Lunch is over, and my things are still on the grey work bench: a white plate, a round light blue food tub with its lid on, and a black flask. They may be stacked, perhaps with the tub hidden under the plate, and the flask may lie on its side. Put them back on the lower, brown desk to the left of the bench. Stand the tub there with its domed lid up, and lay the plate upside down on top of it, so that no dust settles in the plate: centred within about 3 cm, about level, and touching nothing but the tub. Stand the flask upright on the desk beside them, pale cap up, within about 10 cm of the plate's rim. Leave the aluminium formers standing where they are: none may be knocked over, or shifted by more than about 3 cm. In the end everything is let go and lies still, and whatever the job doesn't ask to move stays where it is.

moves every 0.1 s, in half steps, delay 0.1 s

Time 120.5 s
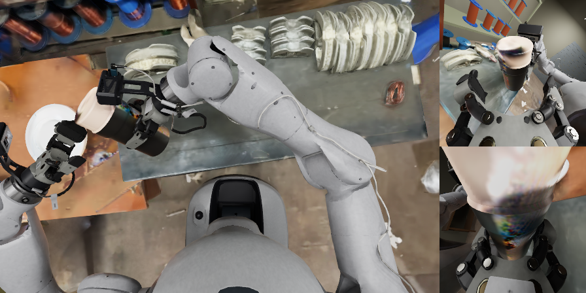C586 R436629259419539456481554582096e550619242 L419615257574501567552436444120e387632139

R498492500
R498492500
R498490500
R498492500
R498494500
hold
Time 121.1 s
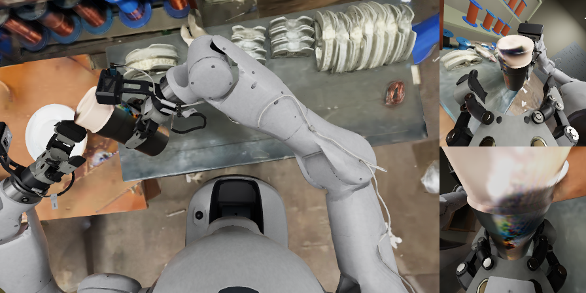C586 R436628259419539456481554582096e550619242 L419615257574501567552436444120e387632140

hold
hold
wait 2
L510498505
L521498513
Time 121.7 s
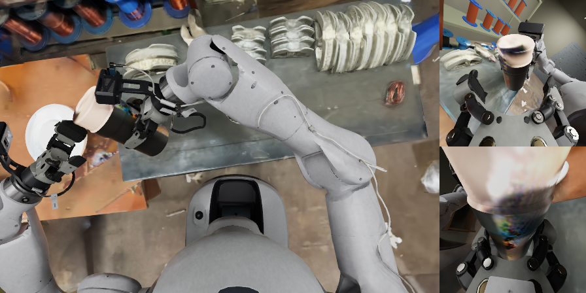C586 R436628259419538456481554582096e550619242 L420615258574501567552436444120e386632140

L527498516502502502500
L525498514
L523498513
L521498513
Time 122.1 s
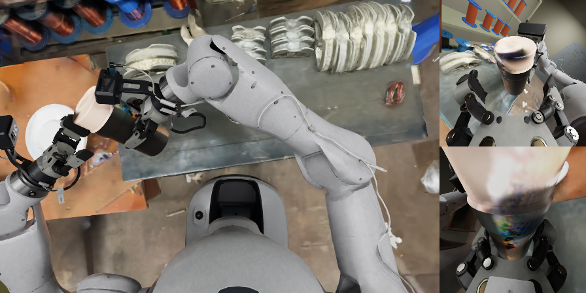C586 R436628259419538456481554582096e550619242 L424615261574501567552437443120e385632142

L521500513
L519500511
L517498511
L512498507
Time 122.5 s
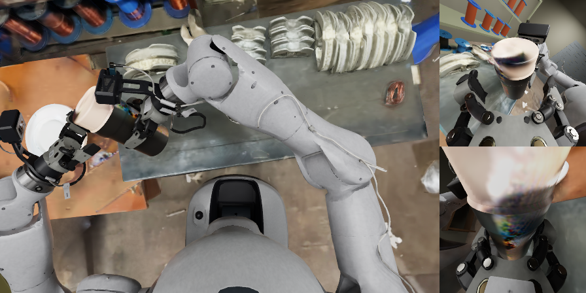C586 R436628259419538456481554582096e550618242 L427615264575501567552437443120e384631145

L512500505
L512500507
L512498507
L510498507
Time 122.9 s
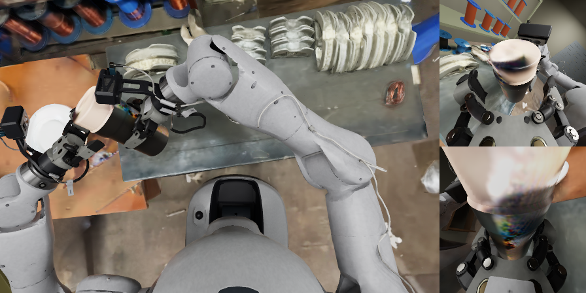C586 R436628259419538456481554582096e550618243 L429615265575501567552437443120e383631146

L510500505
L510500505
L510500505
L510500505
